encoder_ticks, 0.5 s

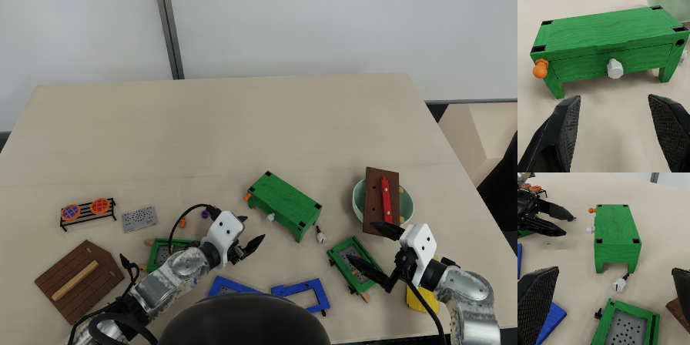R joints -7 -45 -19 -2 33 19 62, 301 -205 122, 65 73 -23, 75 -67 -1, 82. L joints -42 37 -46 6 -42 11 -4, 365 -7 60, 66 -70 -28, -74 -67 -6, 50. Camera 19 2 671, 63 -3 -78, -2 -100 2
1963,1538,1828,2027,2425,2262,2758,82,1574,2474,1525,2114,1569,2168,1999,50

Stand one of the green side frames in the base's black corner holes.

1963,1538,1828,2027,2425,2262,2758,82,1429,2642,1481,2027,1520,2400,1828,74
